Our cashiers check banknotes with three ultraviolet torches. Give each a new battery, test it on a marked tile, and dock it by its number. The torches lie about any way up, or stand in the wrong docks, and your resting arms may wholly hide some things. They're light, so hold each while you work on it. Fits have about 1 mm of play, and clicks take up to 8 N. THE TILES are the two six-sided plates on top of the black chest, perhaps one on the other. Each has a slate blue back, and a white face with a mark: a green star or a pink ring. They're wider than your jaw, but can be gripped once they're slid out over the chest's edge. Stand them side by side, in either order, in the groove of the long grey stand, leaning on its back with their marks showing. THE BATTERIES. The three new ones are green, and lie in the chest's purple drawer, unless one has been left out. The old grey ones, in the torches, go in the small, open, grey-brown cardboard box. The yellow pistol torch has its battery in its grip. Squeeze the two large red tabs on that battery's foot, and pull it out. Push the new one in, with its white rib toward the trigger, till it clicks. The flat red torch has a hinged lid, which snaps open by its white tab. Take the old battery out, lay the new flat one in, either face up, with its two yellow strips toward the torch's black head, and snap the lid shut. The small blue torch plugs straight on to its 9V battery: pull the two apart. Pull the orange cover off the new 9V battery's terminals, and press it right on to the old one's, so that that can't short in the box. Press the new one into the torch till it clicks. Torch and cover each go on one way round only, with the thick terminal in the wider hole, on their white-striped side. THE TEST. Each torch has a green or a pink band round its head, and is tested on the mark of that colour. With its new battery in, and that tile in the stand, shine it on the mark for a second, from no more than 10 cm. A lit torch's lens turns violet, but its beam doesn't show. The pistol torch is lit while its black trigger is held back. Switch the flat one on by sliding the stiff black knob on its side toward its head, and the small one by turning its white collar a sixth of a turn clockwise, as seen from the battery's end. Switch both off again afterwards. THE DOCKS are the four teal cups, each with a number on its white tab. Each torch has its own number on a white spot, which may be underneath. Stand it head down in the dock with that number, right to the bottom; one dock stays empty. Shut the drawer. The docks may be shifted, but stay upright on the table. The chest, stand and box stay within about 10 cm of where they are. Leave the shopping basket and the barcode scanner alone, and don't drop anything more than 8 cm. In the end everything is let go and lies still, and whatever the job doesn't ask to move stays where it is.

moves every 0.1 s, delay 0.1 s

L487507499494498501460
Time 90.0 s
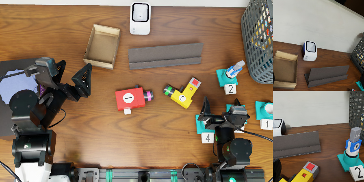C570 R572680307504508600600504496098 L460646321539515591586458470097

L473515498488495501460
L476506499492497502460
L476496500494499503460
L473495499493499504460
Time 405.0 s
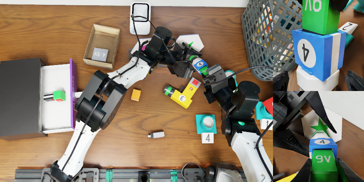C570 R563684333470539587583466543027 L560694346596530499476575439065

hold
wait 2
L500500500500500500472
L500500500500500500472
L500500500500500500487
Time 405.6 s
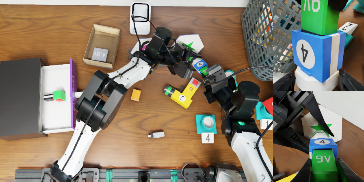C570 R563684333470539587583466543027 L560694346596530499476575439045

hold
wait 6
R500500500502495493490
R500500500504490486490
R499500500505486480490
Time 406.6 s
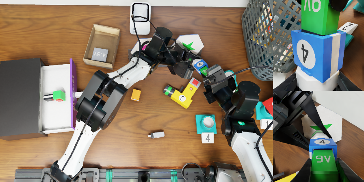C570 R563684332470539587582464544027 L560694346596530499476575439039

R499499500506484478490
R498498502507483477490 L499499501
R497497503508482476490 L499498501
R496497503508481476490 L499498501
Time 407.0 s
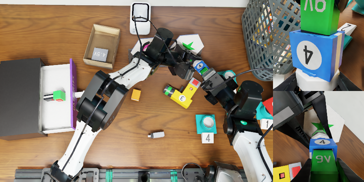C570 R563685332467541585567447551027 L561695345595530498475575439039

R496497503508480475490 L499498501
R496496503509479474490 L499498501
R496496503509479474490 L499498501
R495496503509479475490 L499498500
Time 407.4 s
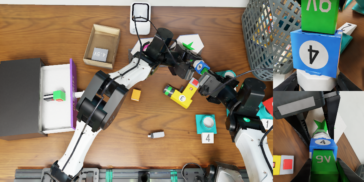C570 R564685331465544582545431557027 L561695345595530498475575439040

R495497503509479476490 L499498500
R495497503509479476490 L499498500
R495497503508479477490 L499498500
R495496503508479477490 L499498500
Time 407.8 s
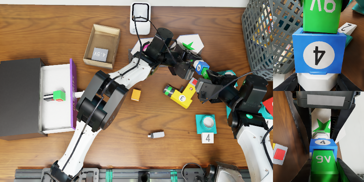C570 R564685331462548579516419556027 L561695345595530498475575439039

R495497503508479477490 L499498500
R495497502507484484490 L500498500
R495497502505488491490
R495496502503491495490
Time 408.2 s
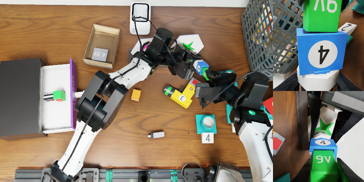C570 R564685331462551577493415553027 L561695346595530498475575439040

R495496502502492497490
R494496502502492498490
R494496502502492498490
R494497502502493498490
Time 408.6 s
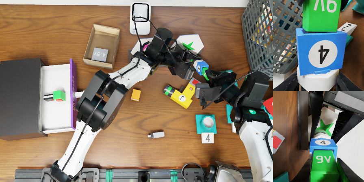C570 R564685332461552576490415553027 L561695346595530498475575439040

R495497501502495499490
R496497501502497500490 L501498499
R497497500 L501498499
R497497500 L501498499
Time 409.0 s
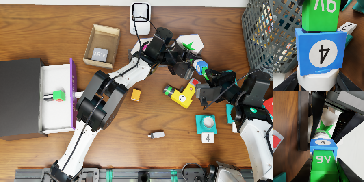C570 R564685332460552575487415551027 L561695346595530498476575439040

R497497500 L501499499
R497497501 L501499499
R497498500 L501499498
R497498500
R497498500
R497498500
R497498500
R497498500
R498499500
R498499500
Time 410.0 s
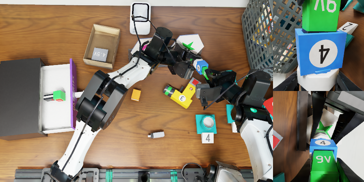C570 R564684332459551575486415550027 L561694346596529498476576439040

R498499500
hold
R498499500498504507490
R498499500496508513490
R499500500494512518490 L500502500
R501503498492515521490 L502506498
R502505497490517523490 L503508496
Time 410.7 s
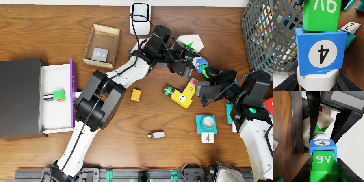C570 R562683333457548577497414551027 L559692347596529500477576440040

R502505496490518524490 L503507496
R503505496490518524490 L503507496
R503505495490519524490 L503507495
R503505496489519524490 L503507496
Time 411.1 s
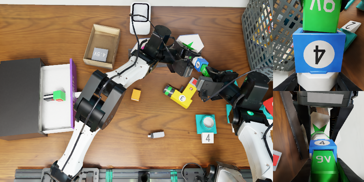C570 R562683334458544579518419555027 L559692348596529500477576439040

R503505496489519524490 L503507496
R504505496489519524490 L502506496
R504505496490519524490 L502506496
R504505496490520525490 L502506496
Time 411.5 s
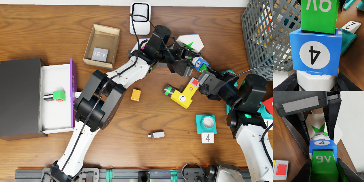C570 R562682334460541582545431556027 L560692347596529500477576439040

R505506496490520525490 L502506497
R505505497489520525490 L501505497
R507505497490521525490 L500503498
R508504498490522525490
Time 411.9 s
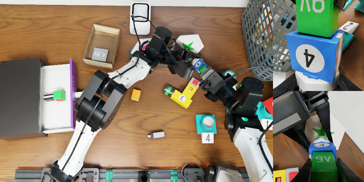C570 R561683333462539584563444554027 L560694347596530499476575439040

R510505498490523525490
R510506498491519519490
R510507497493515513490
R510507497495511507490
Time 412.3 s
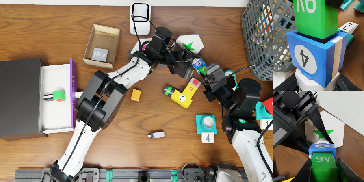C570 R561682333466538586580464547027 L560694346595530499476575438039

R510507497497509504490
R510507497497508503490
R510507497497508503490
R509505498498507502490 L499497502
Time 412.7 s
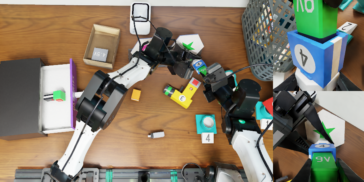C570 R561682333467538586583468546027 L560695346595530499476575438039

R509505499498506500490 L499497503
R508505500499505499490 L498497503
R507505501499504499490 L498497504
R507505501499504498490 L498497504
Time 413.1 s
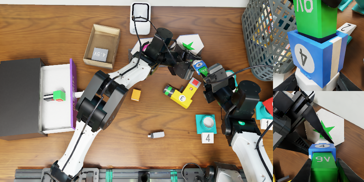C570 R562683332468538587585471544027 L561695345595530498475575438039

R507504501499504498490 L498497504
R506504501499503498490 L498497504
R506504501499503498490 L498497503
R506504501499503498490 L498497503
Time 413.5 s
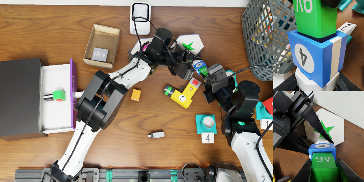C570 R562683332468538587585471544027 L561695345595530498475575439039

R506504500499503499490 L498497503
R504503500 L499497502
R504503500 L500497502
R503502500 L500497501
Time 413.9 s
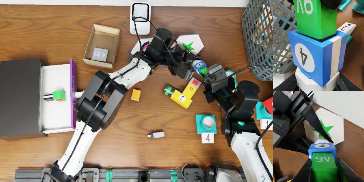C570 R562683333469538587585470543027 L561695345595530498475575439039

R503502500 L500497501
R502502500 L501497501
R502502500 L501497501
R502502500 L500497501
L500497501
R501501500 L501497501
L501497501500500499520
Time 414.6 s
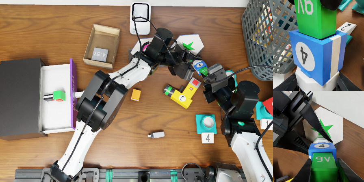C570 R562683333470539587585470543027 L561695345595530498475575439039

L500497501500500499520
R497500500 L500498502500499500510
R493497500501496501490 L500500503
R492496500501495501490 L500500503
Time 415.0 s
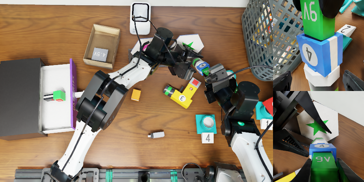C570 R565684333475540588587469539027 L561694345596529497475575439059

R492496500501495501490 L500501502
R493496500501496501490 L485498502
R494496500501497501490 L471493503
R496496501 L457494500498498502500
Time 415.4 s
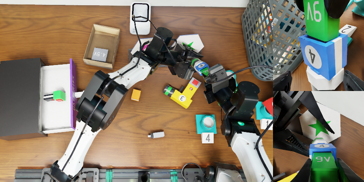C570 R564684332473540588586470540027 L561694345596529497475575439059

R498497501 L450491496496498502500
R499497501 L462489492
R500497501 L466497485494500503500
R500497501 L465507480489500505500
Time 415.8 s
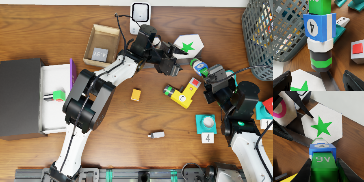C570 R563684332471540587586471542027 L546694347595532500476570433059

R500497501 L465510481488500505500
R500494493495502499490 L463510483489499505500
R500492485490505499490 L461509482488498505500
R501484485493506499490 L465507482490499505500
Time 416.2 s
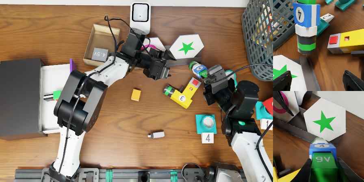C570 R563687330471547583586475544027 L536699342592540497473556421059

R502475488495508498490 L464507482490499505513
R504478486492510498490 L463508481489499505513
R504482486492510498490 L466508482490499504506
R505481486493511498490 L465508482490499504500
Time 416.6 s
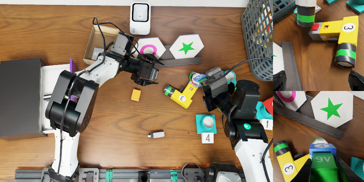C570 R561684323475559577588480544027 L524704338588546493472539412071

R505481484491512498490 L464509480489499504500
R505483486492511499490 L467507482491499503500
R506482487493512499490 L466508483491499503500
R506483484491512499490 L464509481490499504500
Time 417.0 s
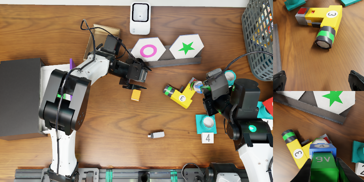C570 R561681316481570569590485540027 L513709334585551489474522406071

R505484485491511498490 L467509482491499504500
R505483486492512498490 L466513483491499504500
R505485484490512498490 L464517481489499506500
R505490485490512498490 L466519482489499506500
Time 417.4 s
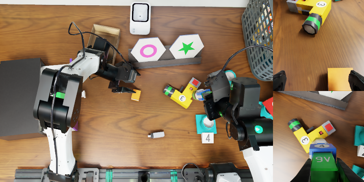C570 R560677309486580559593490535027 L502710329583554484477507403071

R505489483488513498490 L477518487494500504500
R505488478486513498490 L489514491498502503500
R505490487491511498490 L496510491498502501500
R506491489492511498490 L497509491
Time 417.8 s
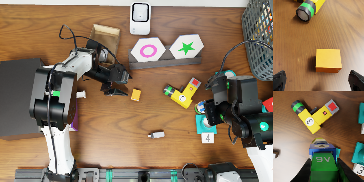C570 R560674301492589545596495529027 L496713328581556482478501402071

R506494486489511498490 L497509491
R506495486489510498490 L497509492
R508498495493508498490 L497508492
R511503500495505498490 L498506493
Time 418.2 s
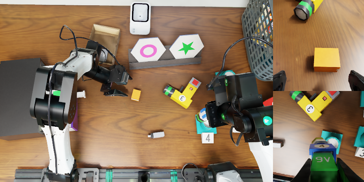C570 R561672296495594534598498522027 L495714327581556481477500403071

R512506501496504497490 L498503495
R512506501496503498490 L499501498
R512506500496502498490
R512507499495501498490
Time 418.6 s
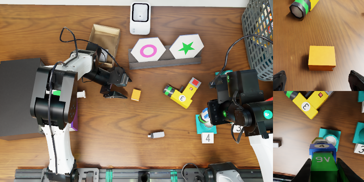C570 R563673297497595530598498518027 L495715326581556480477499403071

R510507499495500498490
R507505499496499499490
R504503498
R503502498
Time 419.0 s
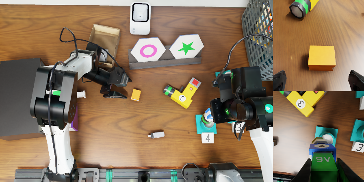C570 R566675297498596527598498518027 L495715326581556480477499403071

R502501498
R503501498
R503501498
R502501499
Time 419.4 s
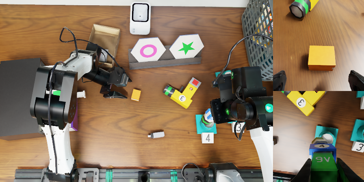C570 R566675297497596526598498519027 L495715326581556480477499403071

hold
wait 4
R504505499501501499490
R507509499503501499490
R508512498503500499490
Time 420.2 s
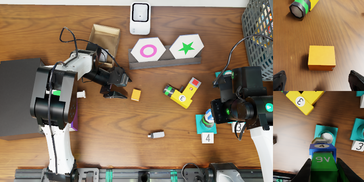C570 R566675297498596526598498518027 L495715326581556480477499403071

R505512495
R504511496
R504511497502499500490
R504512496
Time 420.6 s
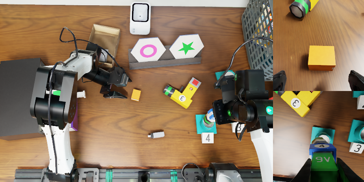C570 R569677297499596529598496517027 L495715326581556480477499403071

R503512495502499500490
R502512495
R501510496
R500507496
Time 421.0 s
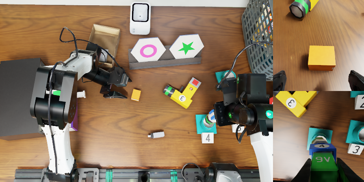C570 R570680297500595530598495517027 L495715326581556480477499403071

R498506497
R498505497
R498505497
R497505497
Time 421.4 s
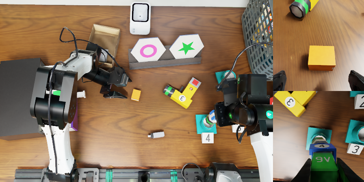C570 R571680297500595530598495517027 L495715326581556480477499403071

R498504497
R498502499
R499501500
hold
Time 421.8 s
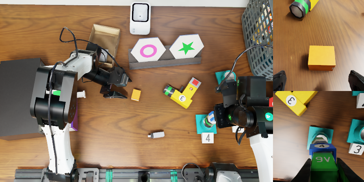C570 R570681296499595530598496518027 L495715326581556480477499403071

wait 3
R500503499501499500490
R501506499502499499490
R502507498
R502507498501499499490
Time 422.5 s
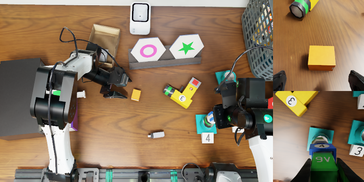C570 R570683296498595532598496518027 L495715326581556480477499403071

R503507499
R502507499501499499490
R502507500
R501507500
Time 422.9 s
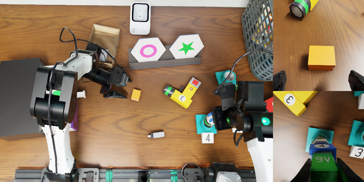C570 R570685296499594533598495519027 L495715326581556480477499403071

R501507500
R501507499
R501508499
R501509500
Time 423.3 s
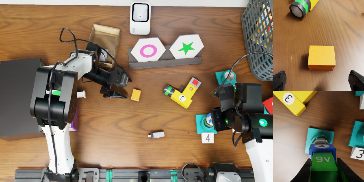C570 R570688296499594533598494520027 L495715326581556480477499403071

R501506500
R501506500
R501507500
R501506500
